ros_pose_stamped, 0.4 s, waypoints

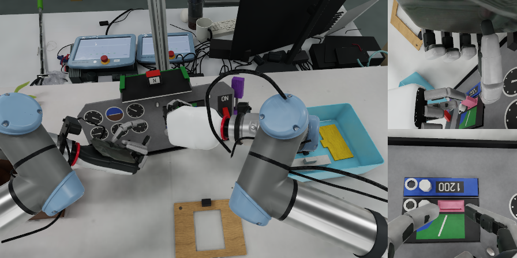R 641 -38 141, 64 15 -76, -20 98 2, 35, tips -7 80 237, -4 136 227, -24 81 150, -42 83 144, -64 89 139. L 620 77 145, 74 -65 -14, -39 -26 -88, 39, tips 5 82 233, 1 144 224, 19 91 151, 38 92 152, 53 88 141. Camera 216 -44 794, 53 -4 -85, -6 -100 1
right_pose: {position: {x: 0.6411, y: -0.0383, z: 0.1414}, orientation: {x: -0.092, y: 0.932, z: 0.045, w: 0.346}}
right_gripper: {position: 0.0345}
right_thumb: {thumb_x: -0.0065, thumb_y: 0.0797, thumb_z: 0.2367}
right_index: {index_x: -0.0041, index_y: 0.1360, index_z: 0.2269}
right_middle: {middle_x: -0.0236, middle_y: 0.0808, middle_z: 0.1496}
right_ring: {ring_x: -0.0423, ring_y: 0.0833, ring_z: 0.1442}
right_little: {little_x: -0.0643, little_y: 0.0885, little_z: 0.1391}
left_pose: {position: {x: 0.6203, y: 0.0770, z: 0.1446}, orientation: {x: -0.464, y: 0.594, z: -0.645, w: 0.122}}
left_gripper: {position: 0.0393}
left_thumb: {thumb_x: 0.0046, thumb_y: 0.0825, thumb_z: 0.2326}
left_index: {index_x: 0.0013, index_y: 0.1443, index_z: 0.2241}
left_middle: {middle_x: 0.0185, middle_y: 0.0912, middle_z: 0.1514}
left_ring: {ring_x: 0.0376, ring_y: 0.0919, ring_z: 0.1518}
left_little: {little_x: 0.0527, little_y: 0.0883, little_z: 0.1405}

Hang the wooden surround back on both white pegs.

right_pose: {position: {x: 0.6349, y: -0.0388, z: 0.1435}, orientation: {x: -0.092, y: 0.933, z: 0.045, w: 0.346}}
right_gripper: {position: 0.0446}
right_thumb: {thumb_x: -0.0065, thumb_y: 0.0799, thumb_z: 0.2366}
right_index: {index_x: -0.0041, index_y: 0.1357, index_z: 0.2268}
left_pose: {position: {x: 0.6203, y: 0.0770, z: 0.1446}, orientation: {x: -0.464, y: 0.595, z: -0.645, w: 0.123}}
left_gripper: {position: 0.0451}
left_thumb: {thumb_x: 0.0047, thumb_y: 0.0831, thumb_z: 0.2325}
left_index: {index_x: 0.0014, index_y: 0.1434, index_z: 0.2239}
left_middle: {middle_x: 0.0185, middle_y: 0.0912, middle_z: 0.1513}
